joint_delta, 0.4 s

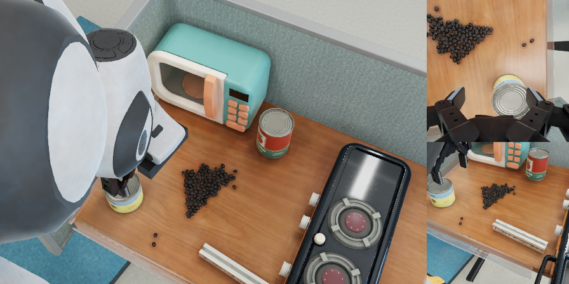R joints 14 -6 13 -167 5 161 73, 306 144 90, 0 1 -100, -99 11 0, 85. Camera 10 -169 851, 46 26 -85, 49 -87 0

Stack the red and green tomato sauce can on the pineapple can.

R449516447538470474425501
